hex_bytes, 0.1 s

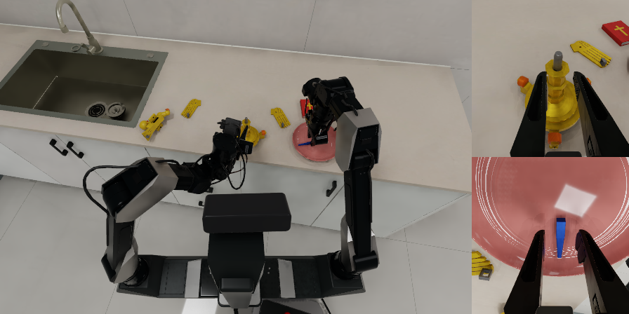R 245 766 510, 2 100 3, 16 3 -99, 26. L 2 667 492, 34 20 92, 94 1 -35, 26. Camera 798, -2 87 50, 100 2 0

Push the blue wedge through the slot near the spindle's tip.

7FE80382B8097FF807C02800800800800800800C24
